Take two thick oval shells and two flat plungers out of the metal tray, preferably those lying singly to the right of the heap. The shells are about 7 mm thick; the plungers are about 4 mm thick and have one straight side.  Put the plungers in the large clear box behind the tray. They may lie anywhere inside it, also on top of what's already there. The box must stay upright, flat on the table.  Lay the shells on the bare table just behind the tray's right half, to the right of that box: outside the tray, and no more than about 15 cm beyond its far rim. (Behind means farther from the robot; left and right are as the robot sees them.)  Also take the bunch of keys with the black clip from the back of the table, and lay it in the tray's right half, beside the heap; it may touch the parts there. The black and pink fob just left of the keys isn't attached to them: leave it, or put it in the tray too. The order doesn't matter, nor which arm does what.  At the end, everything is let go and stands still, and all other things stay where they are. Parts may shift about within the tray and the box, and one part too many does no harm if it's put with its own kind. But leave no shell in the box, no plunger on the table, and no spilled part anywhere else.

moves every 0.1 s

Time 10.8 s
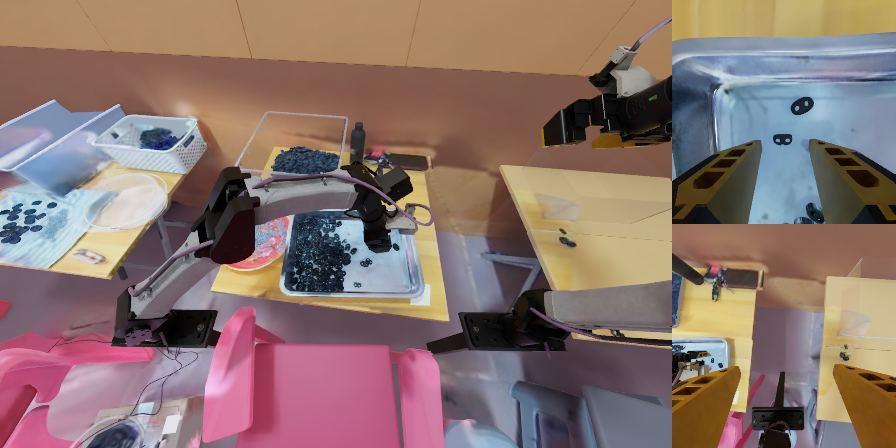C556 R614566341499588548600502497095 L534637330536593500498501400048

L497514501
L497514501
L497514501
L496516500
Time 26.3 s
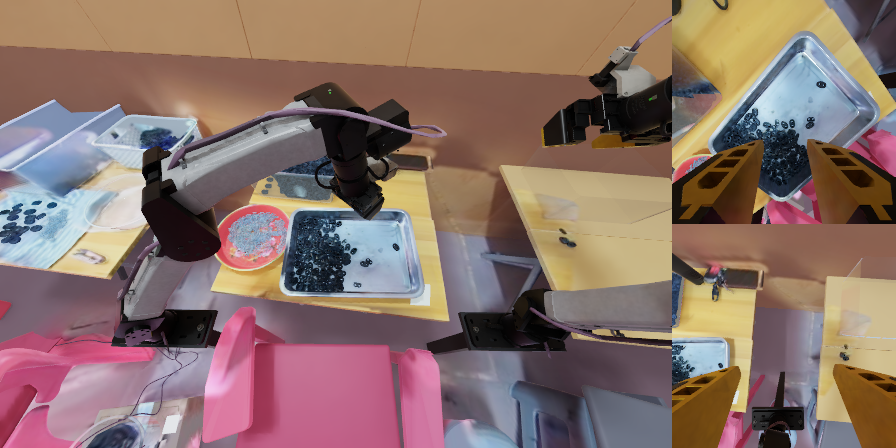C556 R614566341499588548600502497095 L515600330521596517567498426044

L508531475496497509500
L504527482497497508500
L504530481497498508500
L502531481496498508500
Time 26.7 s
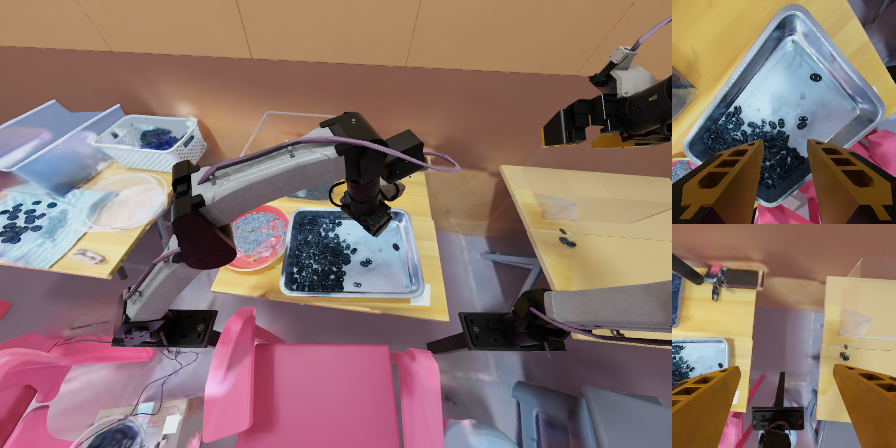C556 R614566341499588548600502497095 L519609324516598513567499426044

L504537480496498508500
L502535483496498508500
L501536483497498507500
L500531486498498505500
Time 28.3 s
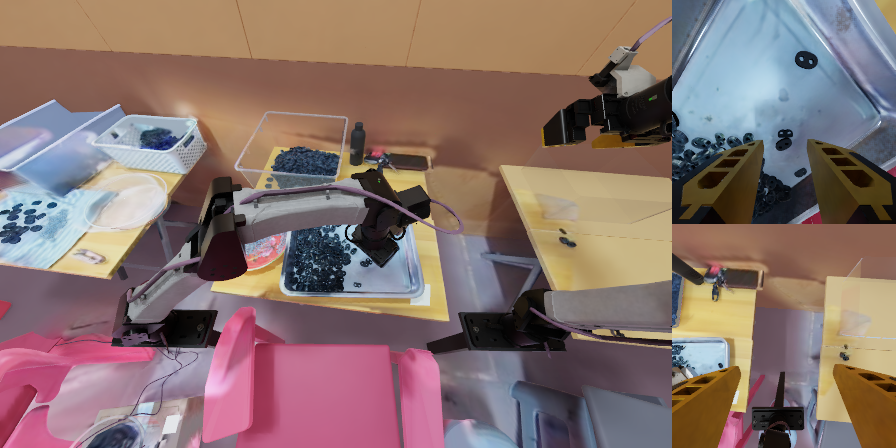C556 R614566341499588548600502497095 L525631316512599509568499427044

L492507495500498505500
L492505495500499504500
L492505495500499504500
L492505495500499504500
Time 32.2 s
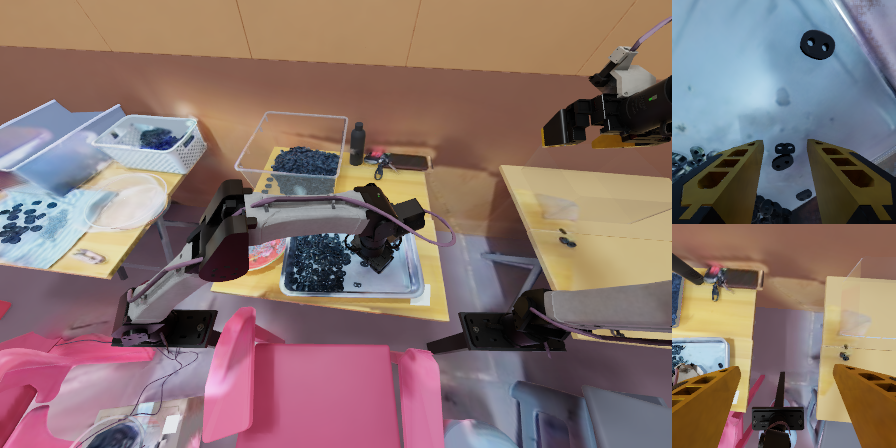C556 R614566341499588548600502497095 L525639315511599509568499427044

L494513499500500503500
L500500500500500500500
hold
L500499499
L499500499
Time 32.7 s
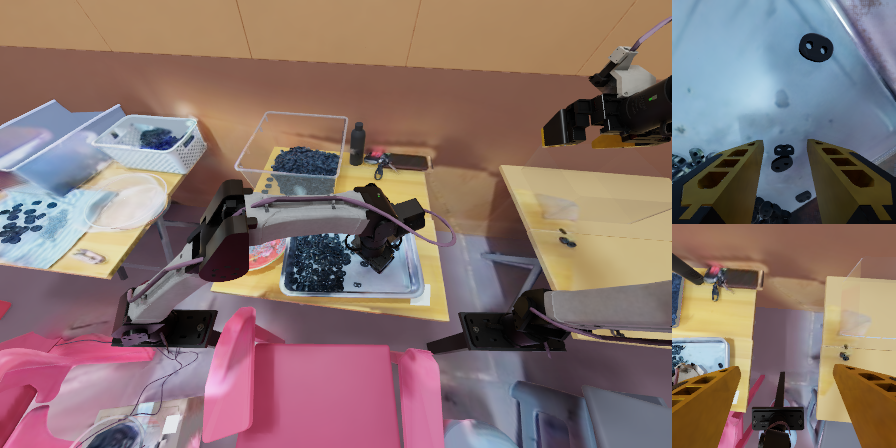C556 R614566341499588548600502497095 L525639315512599509568499427044

L498500500
L498500500
L497500500
L497497500
L497495499500500503500
L497494499
L495494498500500504500
L489496496500500506500
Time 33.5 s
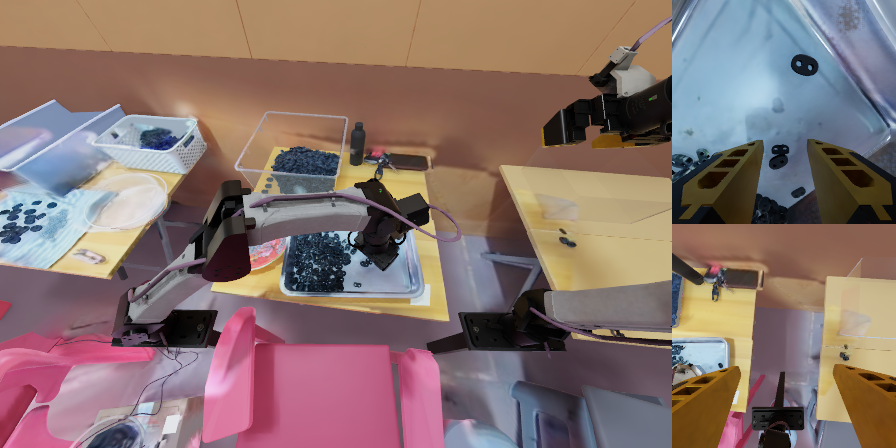C556 R614566341499588548600502497095 L527636316514599510568498427044

L488499496500500506500
L488503494500500506500
L489506493500500506500
L490509494500500505500
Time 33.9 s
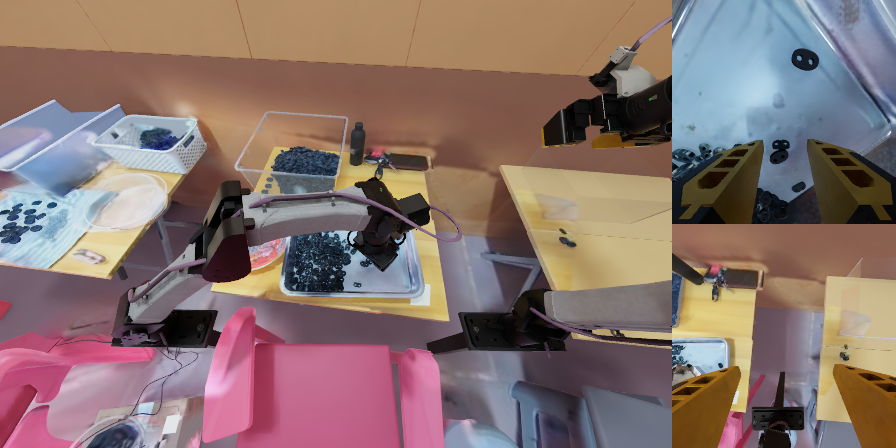C556 R614566341499588548600502497095 L527635315512599509568498427044

L490511495500500505500
L489512497500499505500
L491510498501499504500
L493510498501499503500
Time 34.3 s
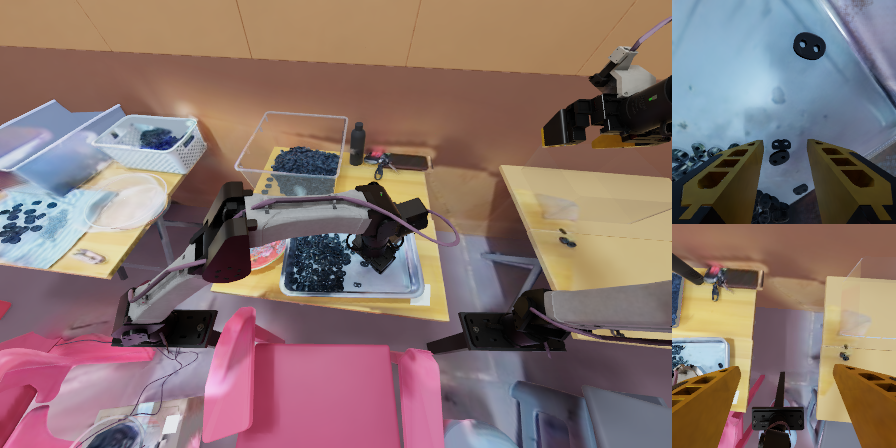C556 R614566341499588548600502497095 L525638314510599508568499427044

L493510498501499503500
L494509499
L494509499
L494511499
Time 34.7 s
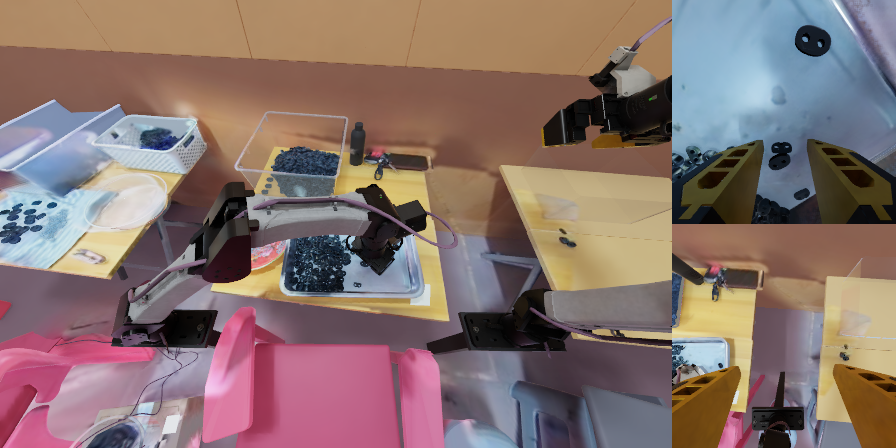C556 R614566341499588548600502497095 L525639314510599508568500427044

L500500500500500500500
hold
L500499500
hold
L498500499
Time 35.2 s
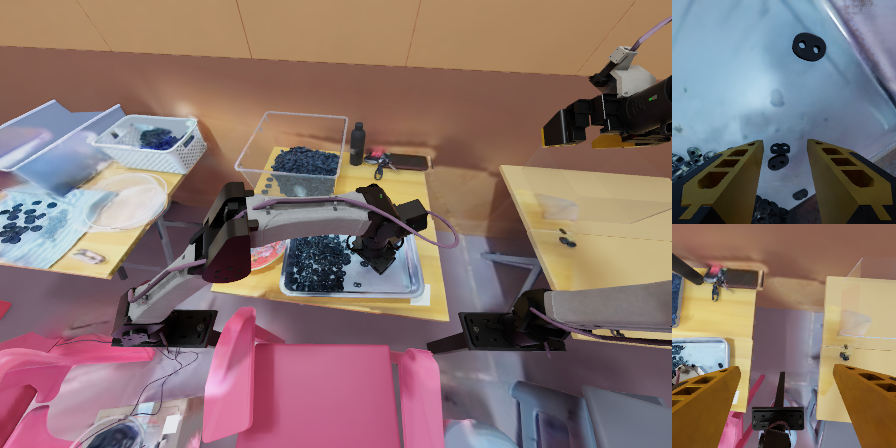C556 R614566341499588548600502497095 L526638314511599509568499426044

L497501499
L497502499
L496503499500500502495
L496504499500500502495
L496504500500500502495
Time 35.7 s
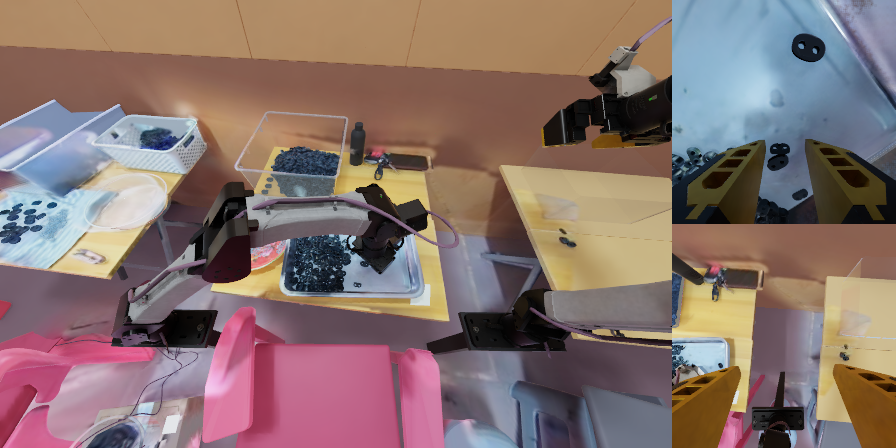C556 R614566341499588548600502497095 L526638314511599509568499426039

L496504499500500502495
L496504499500500502495
L496504499500500502495
L495504499500500502495
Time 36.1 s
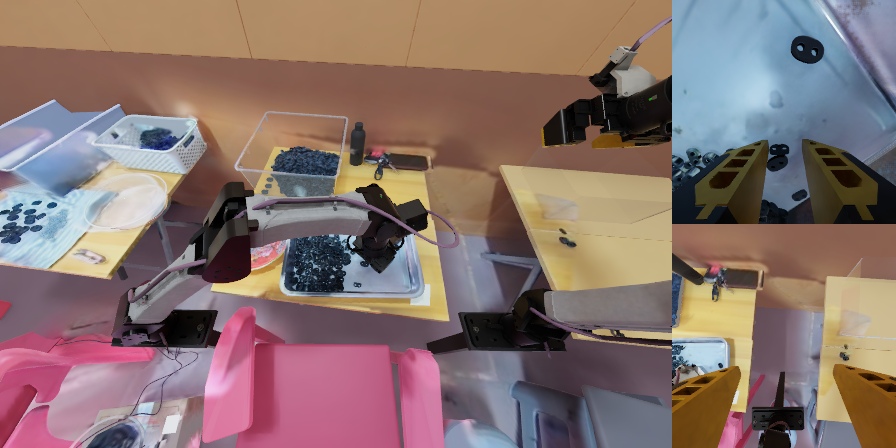C556 R614566341499588548600502497095 L526638314512599509568499426033

L495504499500500502495
L495504499500500502495
L494505499500500503495
L493505498500500503495
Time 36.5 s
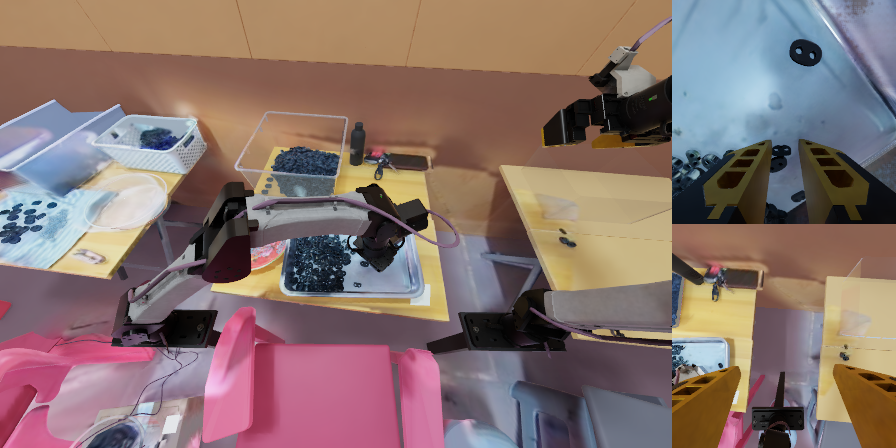C556 R614566341499588548600502497095 L527638314512599509568498426026

L493505498500500503495
L493505498500500503495
L493505499500500503495
L493505498500500503495
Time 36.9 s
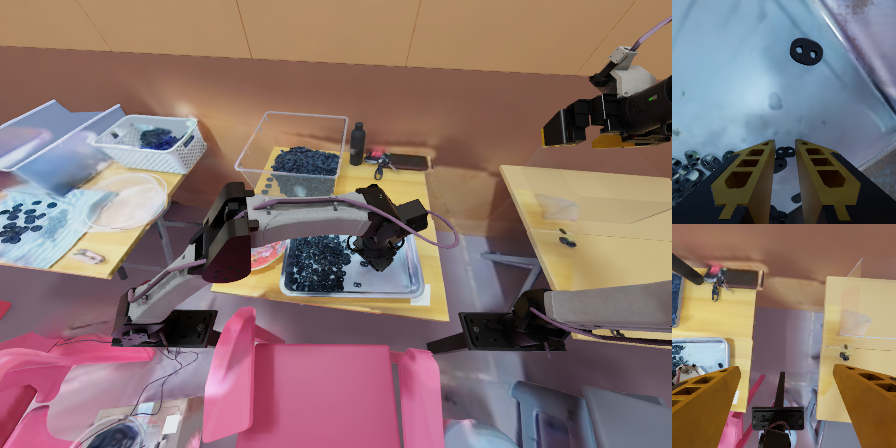C556 R614566341499588548600502497095 L526639314512599509568498426019

L494503499500500503495
L494502499500500503495
L494502499500500503495
L495502499500500502495
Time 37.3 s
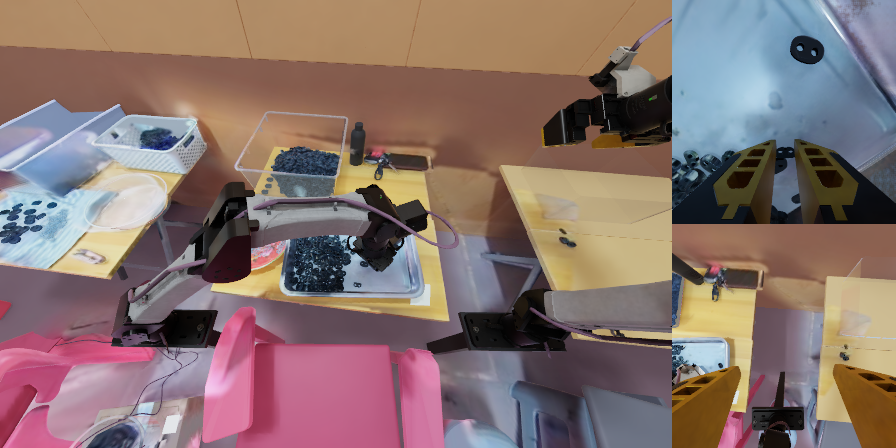C556 R614566341499588548600502497095 L526639314512599509568498426018

L495502499500500502508
L495502499
L494502499
L494502499
L494502499
L494502499
L494502499
L494502499
L492489500500500502505
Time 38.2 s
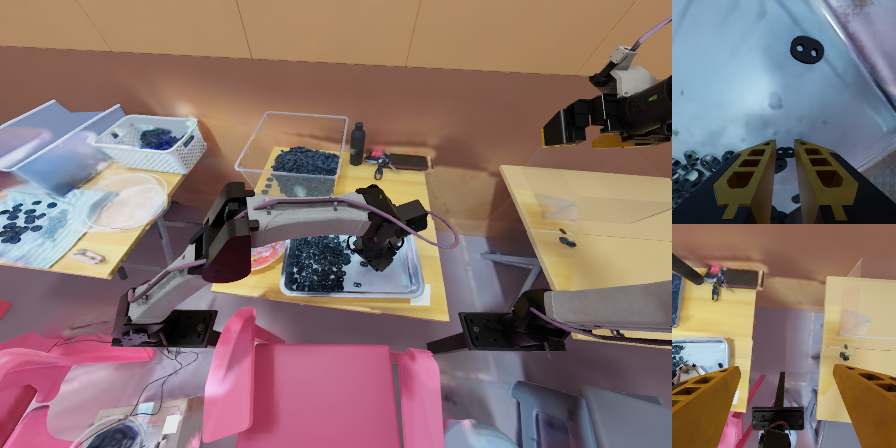C556 R614566341499588548600502497095 L526639314512599509568498426018

L490475501501499501500
L487454504504499498500
L485433505506499496500
L483414511509499493500
